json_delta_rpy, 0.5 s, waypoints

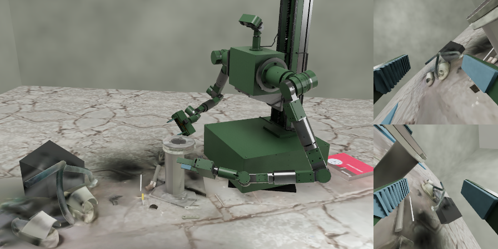R 386 -194 269, 76 64 7, 37 -53 76, 86. L 490 252 271, 78 -62 9, -42 -62 -66, 86. Camera 983 1679 1008, -32 -88 -34, -94 34 0

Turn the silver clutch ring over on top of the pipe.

{"right": {"position": {"x": -0.3, "y": 74.9, "z": -0.9}, "rotation": {"roll": -13.2, "pitch": -16.2, "yaw": 25.0}}, "left": {"position": {"x": 7.5, "y": -54.3, "z": -2.3}, "rotation": {"roll": 18.3, "pitch": -17.7, "yaw": -25.1}}}
